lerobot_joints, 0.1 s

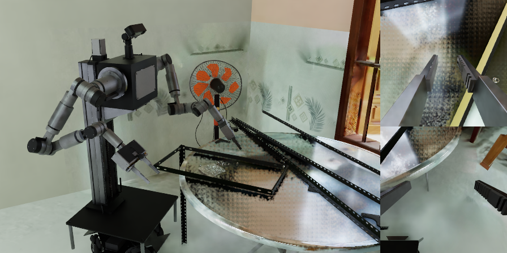R joints 63 -68 -68 -139 28 65 2, 307 -405 102, 78 -1 -63, 1 -100 3, 92. L joints -116 -116 134 -72 32 94 -66, 563 151 56, 54 21 -82, 38 -92 1, 28. Camera 947 -1675 845, -32 88 -34, 94 34 0
{"right_j1.pos": 63.4, "right_j2.pos": -68.4, "right_j3.pos": -67.9, "right_j4.pos": -139.2, "right_j5.pos": 28.5, "right_j6.pos": 65.2, "right_j7.pos": 1.9, "right_grip.pos": 100, "left_j1.pos": -115.9, "left_j2.pos": -115.8, "left_j3.pos": 133.6, "left_j4.pos": -72.1, "left_j5.pos": 32.3, "left_j6.pos": 94.2, "left_j7.pos": -65.7, "left_grip.pos": 30}

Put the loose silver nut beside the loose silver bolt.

{"right_j1.pos": 63.6, "right_j2.pos": -68.0, "right_j3.pos": -67.4, "right_j4.pos": -139.4, "right_j5.pos": 29.0, "right_j6.pos": 65.5, "right_j7.pos": 1.9, "right_grip.pos": 100, "left_j1.pos": -120.2, "left_j2.pos": -117.7, "left_j3.pos": 140.1, "left_j4.pos": -62.2, "left_j5.pos": 24.0, "left_j6.pos": 84.8, "left_j7.pos": -62.0, "left_grip.pos": 31}
